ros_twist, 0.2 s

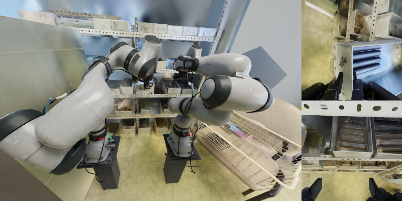R 356 -366 222, 52 0 -86, 2 -100 2, 89. L 132 -28 252, 58 6 -81, 81 11 58, 23. Camera -525 4 516, 86 -10 -50, -9 -99 5

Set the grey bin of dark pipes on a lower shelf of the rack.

right_twist: {linear: {x: 0.000, y: 0.000, z: 0.000}, angular: {x: 0.00, y: 0.00, z: 0.00}}
right_gripper: {position: 0.089}
left_twist: {linear: {x: 0.001, y: -0.064, z: -0.079}, angular: {x: 0.00, y: -0.01, z: -0.06}}
left_gripper: {position: 0.000}
